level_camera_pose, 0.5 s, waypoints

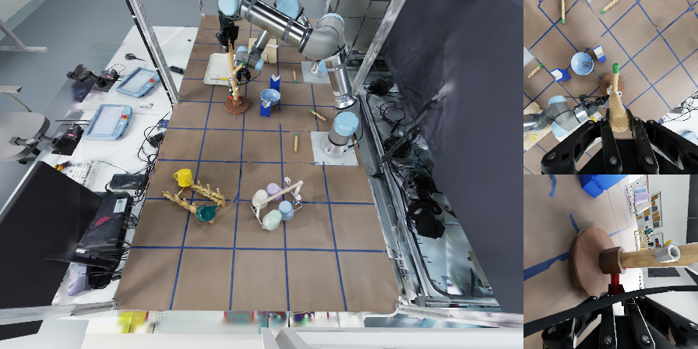R -180 965 1167, -24 46 -85, -31 -87 -38, 18. L -153 632 1123, 0 100 -1, -65 -1 -76, 35. Camera 1015, 2 87 49, 100 -3 0
R455741542476546415469413462018 L462658531500600499435499424035

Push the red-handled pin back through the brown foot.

R456741540476546414469413462000 L462658531500600498435499424000
